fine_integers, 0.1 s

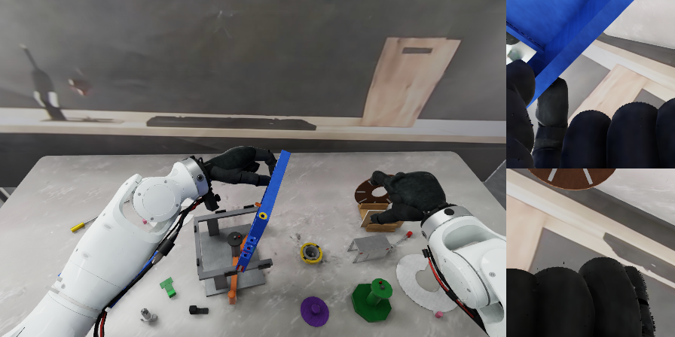R 482 -305 225, 37 37 -85, -93 15 -34, 66, tips -22 -108 192, -6 -193 203, 2 -129 114, 45 -151 89, 21 -128 75. L 495 -54 293, -31 -93 -20, 95 -30 -8, 10, tips -16 152 199, -17 160 188, -16 130 115, -2 131 104, 11 127 97. Camera 86 -10 711, 72 0 -70, 1 -100 1
48162,-30521,22466,-17534,19045,243,6629,-2219,-10812,19198,-570,-19342,20347,200,-12940,11385,4470,-15082,8886,2101,-12757,7484,49529,-5386,29283,15797,12408,-13661,998,-1568,15234,19911,-1673,15961,18754,-1611,13038,11539,-208,13131,10411,1140,12723,9744

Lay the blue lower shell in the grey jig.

48156,-30522,22459,-17534,19027,254,6856,-2187,-10830,19197,-538,-19298,20336,201,-12940,11385,4470,-15082,8886,2101,-12757,7484,49145,-5196,27613,18992,11319,-10992,0,-1621,15250,19919,-1700,16007,18782,-1612,13039,11539,-208,13131,10411,1140,12724,9743
